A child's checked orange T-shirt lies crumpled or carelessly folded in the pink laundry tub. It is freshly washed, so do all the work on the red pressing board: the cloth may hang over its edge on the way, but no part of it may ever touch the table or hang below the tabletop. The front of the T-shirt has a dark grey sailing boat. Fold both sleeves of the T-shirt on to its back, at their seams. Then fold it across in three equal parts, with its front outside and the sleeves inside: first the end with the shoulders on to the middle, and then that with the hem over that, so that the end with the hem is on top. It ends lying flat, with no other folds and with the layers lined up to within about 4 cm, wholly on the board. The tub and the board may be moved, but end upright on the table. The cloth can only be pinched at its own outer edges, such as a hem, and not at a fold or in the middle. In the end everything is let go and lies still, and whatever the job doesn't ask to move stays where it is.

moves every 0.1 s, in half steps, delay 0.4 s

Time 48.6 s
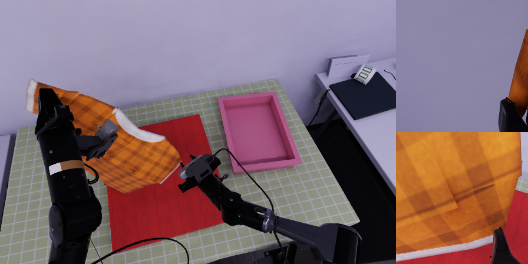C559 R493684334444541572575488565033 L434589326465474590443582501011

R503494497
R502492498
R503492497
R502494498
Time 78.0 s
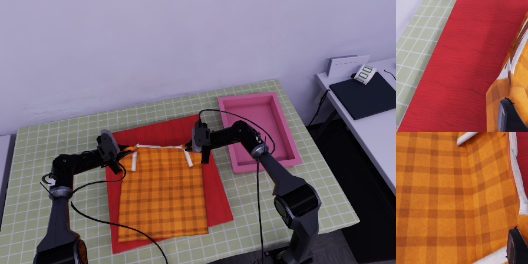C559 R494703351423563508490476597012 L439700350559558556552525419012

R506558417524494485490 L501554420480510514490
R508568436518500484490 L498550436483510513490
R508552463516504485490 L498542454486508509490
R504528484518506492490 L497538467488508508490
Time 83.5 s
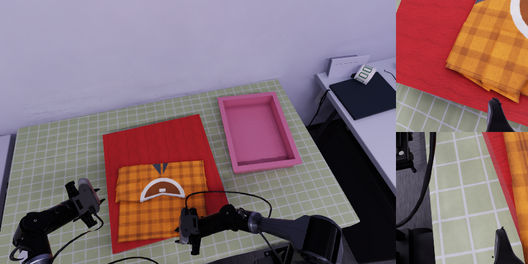C559 R482732286427567488490507599030 L422697313532573560553538424028

R504516501499500494489
R504516501499500494489
R504456511508502502490
R503398521514502509490
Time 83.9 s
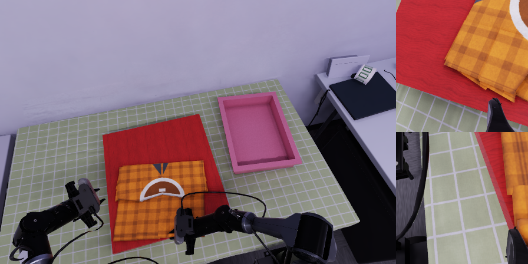C559 R479732287425565489490506599012 L422697313532573560553538424028

R499356549520502513490
R491330570519498515490
R492346599522498503490
R495368612523500491490
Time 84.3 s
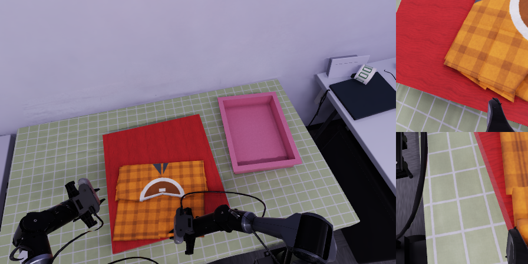C559 R480729287426567490490504599012 L422697313532573560553538424028

R499400625519500490490
R499430633514502493490
R499460633507500497490
R496476628
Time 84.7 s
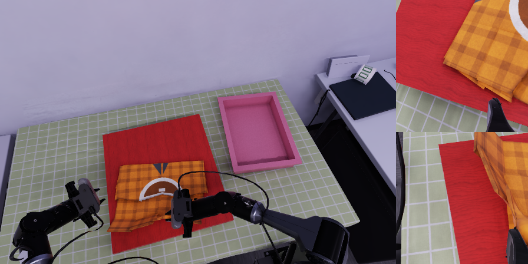C559 R477705302424565497489491599012 L422697313532573560553538424028

R495492612
R497502598
R497510575
R497512561
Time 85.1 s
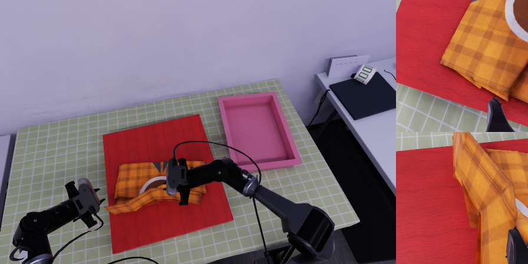C559 R476699325427568501489488599012 L422697313532573560553538424028

R496514546501496504490
R496516538
R498518528
R499520522
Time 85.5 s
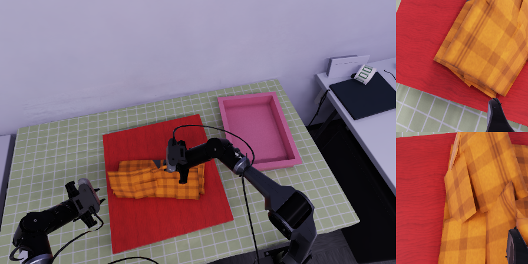C559 R475704340427569500489488599012 L422697313532573560553538424028

R498504516
R500492510
R501484506
R501480504
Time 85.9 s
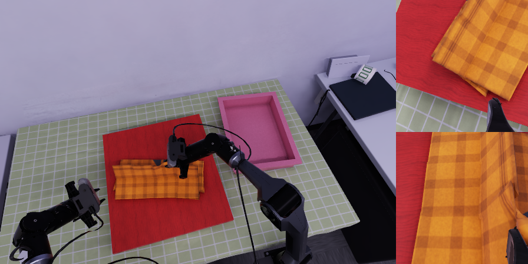C559 R474712345427569498487489599012 L422697313532573560553538424028

R501480504
R501480504
R501482504
R502484502
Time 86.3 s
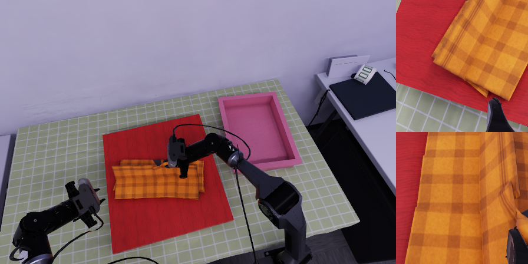C559 R474713345427568498487489599012 L422697313532573560553538424028

R502484502
R500488500
R500494500
hold
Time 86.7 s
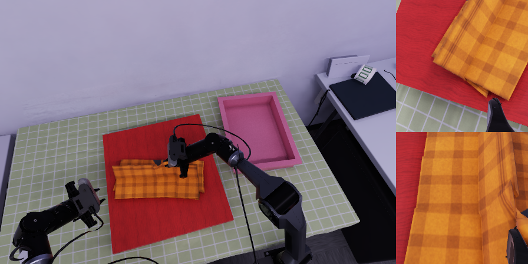C559 R474713346426568498488489599012 L422697313532573560553538424028

hold
hold
hold
R499502506498500498524
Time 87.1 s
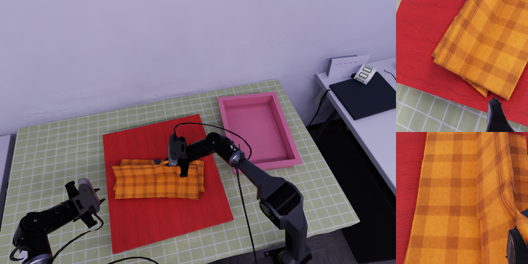C559 R474711346426567499488488599012 L422697313532573560553538424028

R500504510500502498524
R499508514500500498517
R503518515
R529494525500506498500
R558470532502512500500
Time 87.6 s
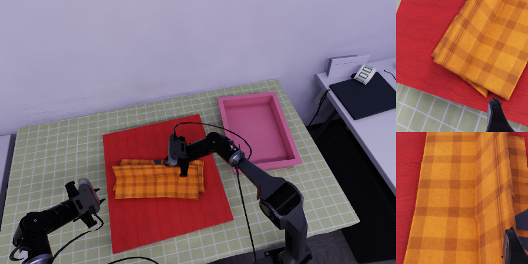C559 R474710346425566500488487598033 L422697313532573560553538424028

R582460529496524499500
R594460519489534495500
R596470509484548496500
R597478507482556496500
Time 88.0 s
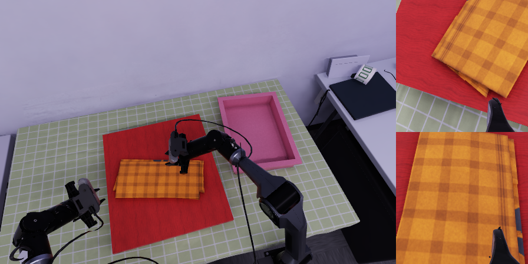C559 R477708351425566504492485599034 L422697313532573560553538424028

R598480512485562501500
R599478514487566503500
R601476516490568506500
R601476516490570506500
